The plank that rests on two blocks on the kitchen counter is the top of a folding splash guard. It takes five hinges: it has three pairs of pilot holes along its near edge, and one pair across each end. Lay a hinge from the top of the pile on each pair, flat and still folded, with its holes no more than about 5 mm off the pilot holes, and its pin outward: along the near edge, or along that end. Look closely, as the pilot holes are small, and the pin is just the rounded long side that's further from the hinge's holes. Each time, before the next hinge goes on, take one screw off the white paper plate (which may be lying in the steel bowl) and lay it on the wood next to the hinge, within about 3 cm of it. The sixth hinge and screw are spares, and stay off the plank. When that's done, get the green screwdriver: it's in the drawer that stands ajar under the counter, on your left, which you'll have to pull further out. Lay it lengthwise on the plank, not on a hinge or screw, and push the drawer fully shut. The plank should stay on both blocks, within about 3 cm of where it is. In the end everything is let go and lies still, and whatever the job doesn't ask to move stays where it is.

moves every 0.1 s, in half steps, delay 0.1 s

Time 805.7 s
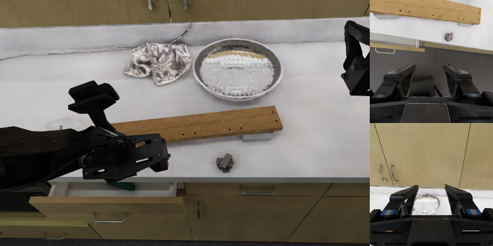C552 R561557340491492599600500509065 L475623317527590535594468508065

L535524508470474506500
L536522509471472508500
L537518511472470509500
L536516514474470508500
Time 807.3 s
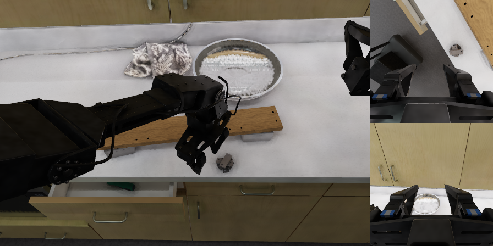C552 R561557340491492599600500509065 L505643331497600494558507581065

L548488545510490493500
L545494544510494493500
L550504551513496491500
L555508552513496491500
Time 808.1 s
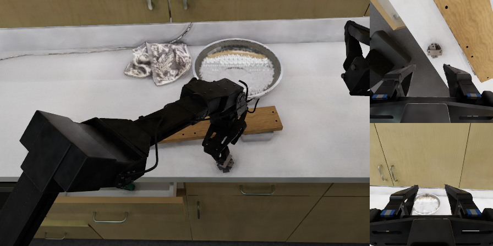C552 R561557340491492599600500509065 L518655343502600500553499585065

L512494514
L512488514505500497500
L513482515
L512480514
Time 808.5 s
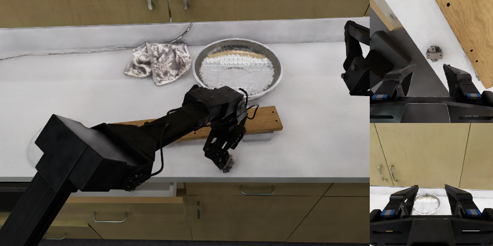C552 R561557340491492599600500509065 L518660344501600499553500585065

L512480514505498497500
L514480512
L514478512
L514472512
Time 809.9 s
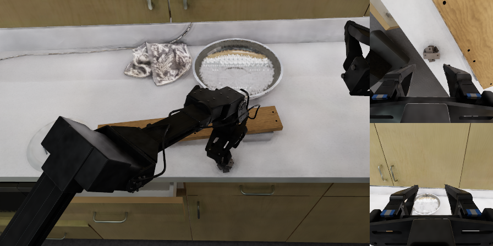C552 R561557340491492599600500509065 L520661345502600501553498585065

L501496502
hold
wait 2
L496510505
L492520510498500501500
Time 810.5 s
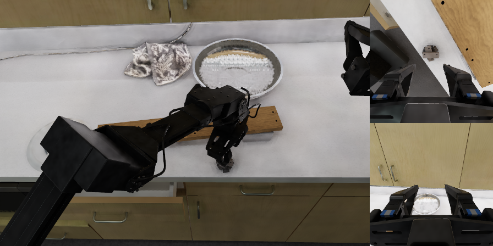C552 R561557340491492599600500509065 L520660345502600501553498585065

L490532510
L483546507497498502500
L482546503495498503500
L484544501
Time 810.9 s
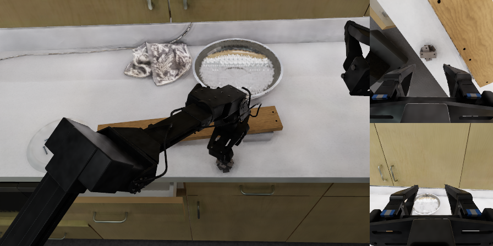C552 R561557340491492599600500509065 L521661347503600502553497585065

L484542501
L483540500
L481540501
L481540501
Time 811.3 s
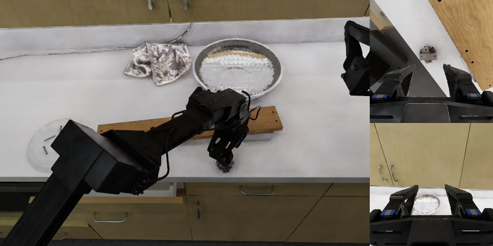C552 R561557340491492599600500509065 L521664347503600502553497585065

L481538501
L481536501
L481538501
L483534500
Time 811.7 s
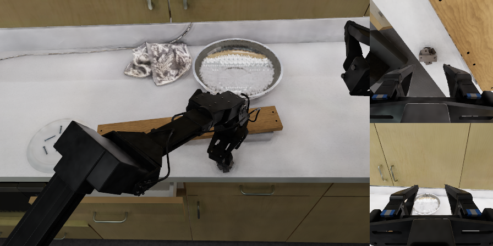C552 R561557340491492599600500509065 L521666347503600502553497585065

L483530500
L484528501
L483528500
L482528498
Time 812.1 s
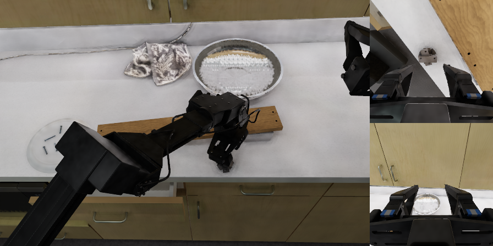C552 R561557340491492599600500509065 L521667347503600501553497585065

L486520500
L490514500
L495510496
hold
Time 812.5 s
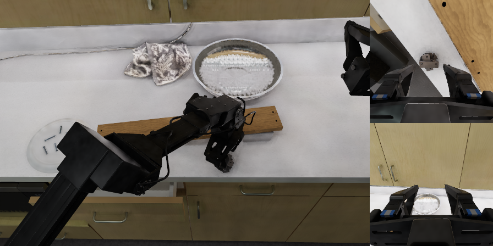C552 R561557340491492599600500509065 L519670347502600500552499585065

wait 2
L501504497500500500490
L501506497500500500490
L501504497500500500473
L501502497500500500478
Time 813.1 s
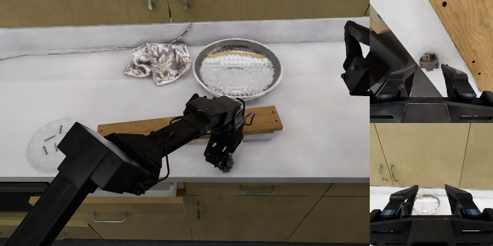C552 R561557340491492599600500509065 L519670347502600500552499585052

L502500499500500500488
L502500499500500500490
L499500498499500503490
L501500497499500503490
L498478501
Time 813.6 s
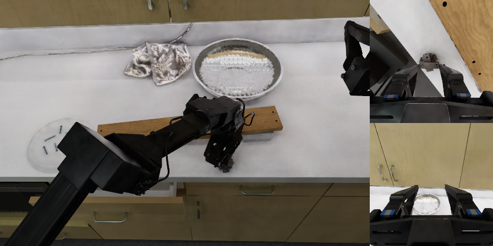C552 R561557340491492599600500509065 L519670347502600500552499585045

L501452502
L492416506502514499490
L485382513503526498490
L473392517504536495490
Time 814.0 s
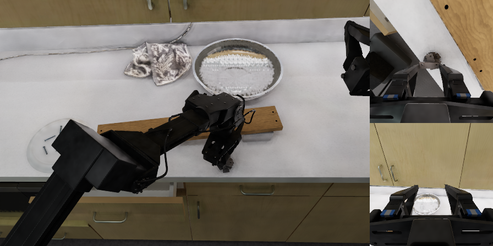C552 R561557340491492599600500509065 L517665346500600498557501582045

L456418521502540496490
L447444522503540498490
L446456523503540498490
L449464521505540497490
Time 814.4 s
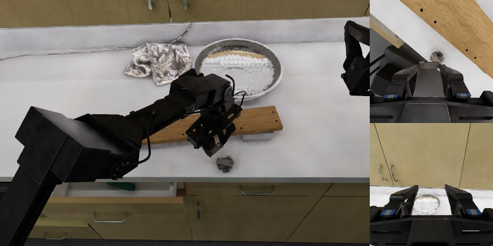C552 R561557340491492599600500509065 L509655347500600498576501565045

L450468520505542497490
L452472521505542497490
L450474523505542497490
L450476523503542498490
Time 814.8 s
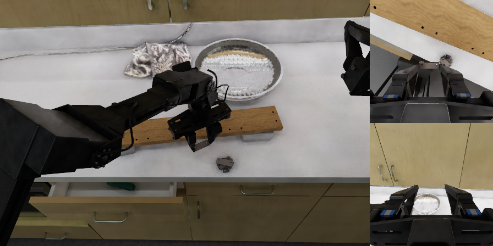C552 R561557340491492599600500509065 L499653350500600497591501541045

L447476522503542498490
L447476522505540497490
L450476523505540497490
L450478523505542497490
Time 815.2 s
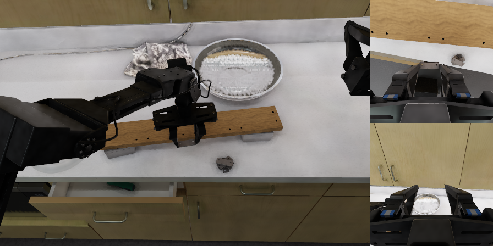C552 R561557340491492599600500509065 L489653352500600497599500514045

L449478521503542498490
L449478521505540497490
L447478522505540497490
L449478521505542497490
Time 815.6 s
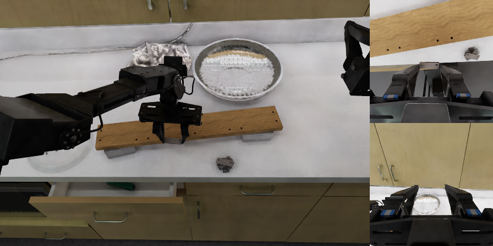C552 R561557340491492599600500509065 L479653355500600496599500486045

L449478521503542498490
L449478521505540497490
L449478521506540498490
L449480521506540498490
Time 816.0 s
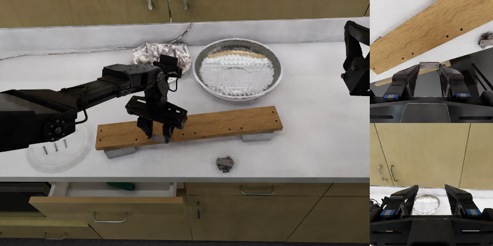C552 R561557340491492599600500509065 L470653357500600496591499459045

L447480522503542498490
L449480521503542498490
L449478521503540498490
L448480519505540497490
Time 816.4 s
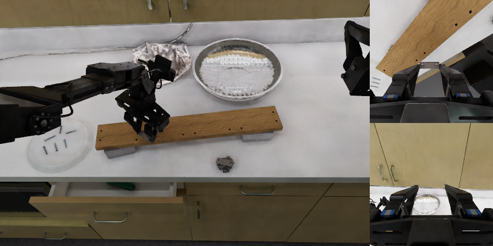C552 R561557340491492599600500509065 L460653360499600496576498435045

L448480519505542497490
L447480522505540497490
L448482519503540498490
L448480519503540498490
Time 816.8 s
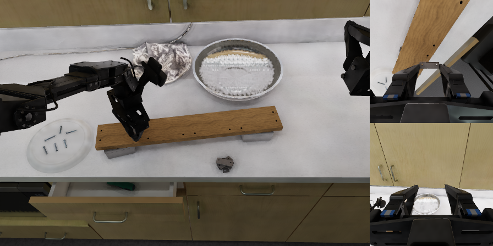C552 R561557340491492599600500509065 L451652363498600496555497417045

L447482518504540499490
L445482519506540498490
L440482519505542497490
L437480522503536498490
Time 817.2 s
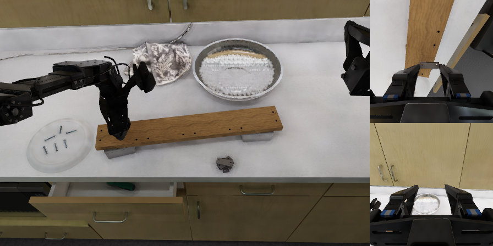C552 R561557340491492599600500509065 L442652366498600496530497405045

L436482520503526498490
L445482519503520498490
L459482519504514499490
L469486519504508499490
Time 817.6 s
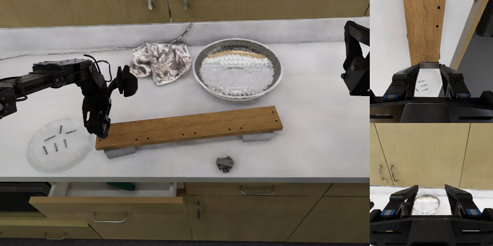C552 R561557340491492599600500509065 L432652368497600496512496401045

L475490517503504498490
L476492514
L478496513
L481498511503500498490
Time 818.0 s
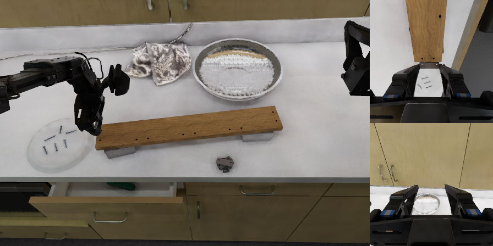C552 R561557340491492599600500509065 L428651370497600497509497400045

L487500509
L491506508
L495512506
L496512505
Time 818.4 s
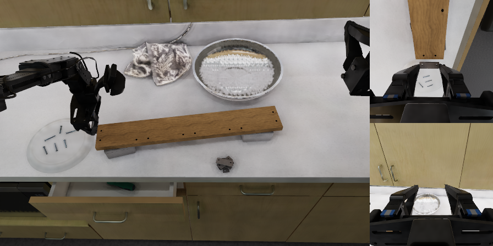C552 R561557340491492599600500509065 L425652371498600498508498400045

L497506507
L498502504
L498498504
L498498504
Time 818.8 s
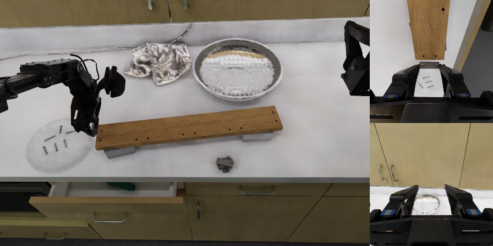C552 R561557340491492599600500509065 L425653371498600498508498400045

L498498504
L498498504
L498498504
L501498504
L501498504
hold
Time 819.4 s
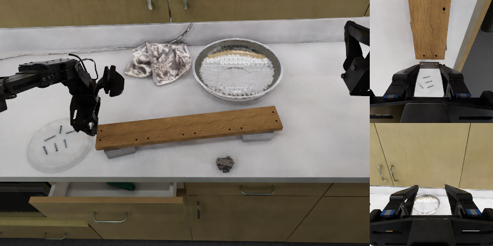C552 R561557340491492599600500509065 L425653371498600499509499400045

hold
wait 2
L503512498
L507522495
L505518497
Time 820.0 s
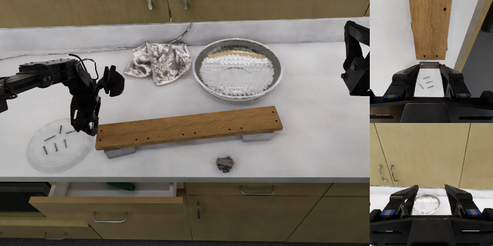C552 R561557340491492599600500509065 L425654371498600499509499400045

L505520494
L505520494498498501490
L504520492
L505518494
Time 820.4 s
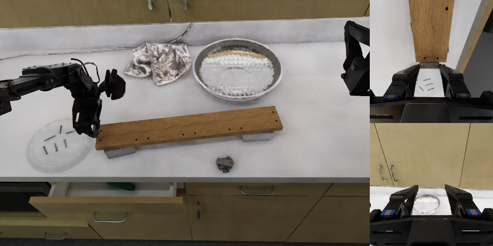C552 R561557340491492599600500509065 L425657372498600499509499400045

L505520494
L505516494
L505516494
L505516494
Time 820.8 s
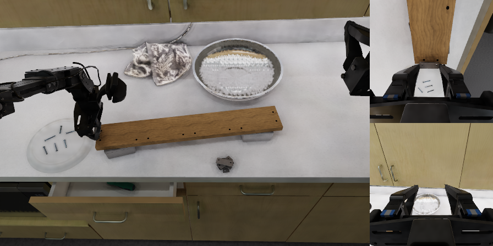C552 R561557340491492599600500509065 L425659371498600499510499400045

L505512494
L505508494
L505504494
L505504494
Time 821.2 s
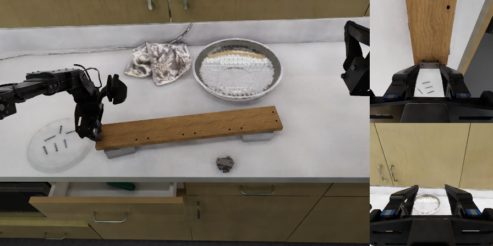C552 R561557340491492599600500509065 L425660371498600499510499400045

L505504494
L505504497
L503500498
hold
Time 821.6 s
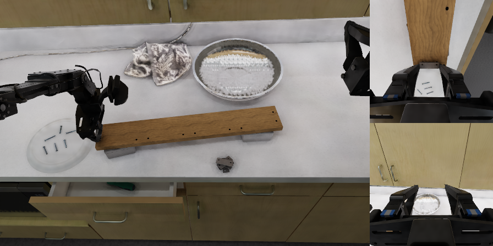C552 R561557340491492599600500509065 L425661371498600499510499400045

hold
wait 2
R483518507494494499500 L500500500500500500514
R466534514489486498500 L500500500500500500513
R449548518482482498500 L500500500500500500509
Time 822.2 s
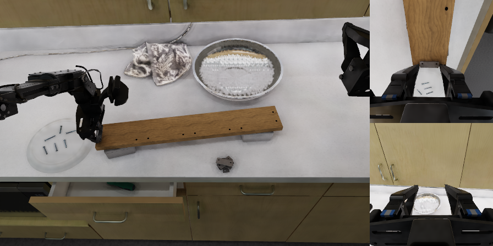C552 R560559340490495599599500510065 L425661371498600499510499400052

R443558520476482497500
R440560519474482498500
R445560519473484499500 L496482501
R451556517473486499500 L493466500
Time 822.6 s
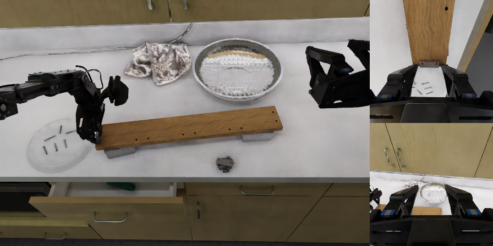C552 R551571343480511597598502520065 L425661371498600498510499400057

R457548515476488500500 L491456504
R462542512477490502500 L462454512502492499494
R464542511477492502500 L434460517504484499494
R465544510477492502500 L410466521504480499500
